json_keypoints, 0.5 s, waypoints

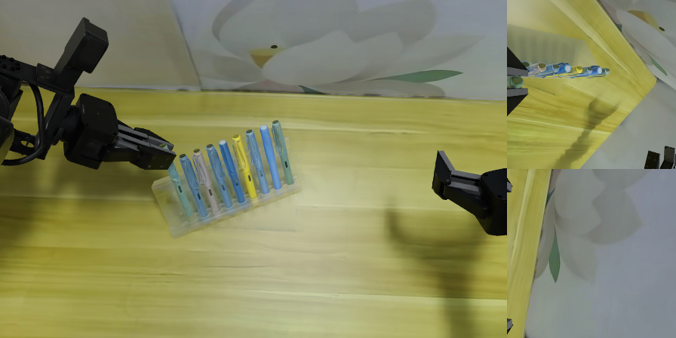R 356 -229 221, 81 11 -58, 15 -99 2, 107. L 361 170 153, -12 -80 -58, -78 -29 56, 13. Camera 157 44 839, 26 0 -97, 1 -100 0
{"right": {"points": [259.0, -242.0, 290.4, 346.4, -166.5, 219.3, 364.9, -291.7, 221.8]}, "left": {"points": [375.7, 266.6, 223.2, 348.2, 165.6, 162.3, 373.5, 174.9, 144.1]}}

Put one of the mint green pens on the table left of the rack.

{"left": {"points": [362.2, 300.9, 243.8, 323.0, 253.4, 140.3, 340.0, 260.5, 132.6]}}
